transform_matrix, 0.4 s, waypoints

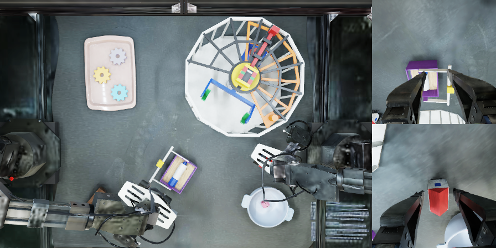R -22 -249 37, 0 -3 -100, -52 -85 2, 43. L -99 78 90, 0 -3 -100, 56 83 -3, 33. Camera 113 0 897, -3 -1 -100, 0 -100 1
right matrix: 0.854 -0.520 -0.003 -0.022 -0.519 -0.854 -0.027 -0.249 0.011 0.024 -1.000 0.037; gripper: 0.043
left matrix: -0.829 0.560 -0.004 -0.099 0.559 0.828 -0.032 0.078 -0.015 -0.029 -0.999 0.090; gripper: 0.033

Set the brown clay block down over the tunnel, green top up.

right matrix: 0.855 -0.518 -0.002 -0.022 -0.518 -0.855 -0.027 -0.250 0.012 0.025 -1.000 0.037; gripper: 0.044
left matrix: -0.783 0.621 -0.034 -0.154 0.621 0.782 -0.048 0.239 -0.003 -0.059 -0.998 0.093
